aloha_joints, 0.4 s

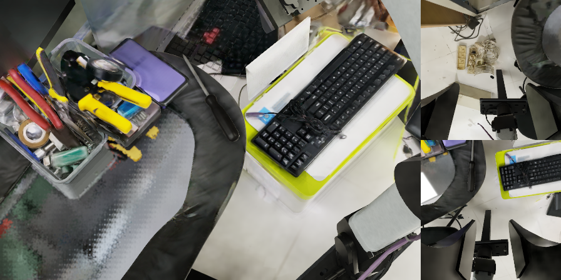R joints -14 88 109 -84 -5 -8, 291 -368 692, 45 -2 -89, -7 -100 -2, 43. L joints 12 86 110 -87 5 11, 276 361 702, 46 0 -89, 1 -100 0, 87. Camera 36 -37 1215, 31 -26 -92, -64 -77 0
[0.211, 1.502, 1.915, -1.515, 0.093, 0.188, 1.00, -0.236, 1.540, 1.907, -1.474, -0.088, -0.136, 0.49]

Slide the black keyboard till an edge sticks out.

[0.211, 1.502, 1.915, -1.515, 0.093, 0.188, 1.00, -0.319, 1.554, 1.700, -1.301, -0.093, -0.032, 0.00]
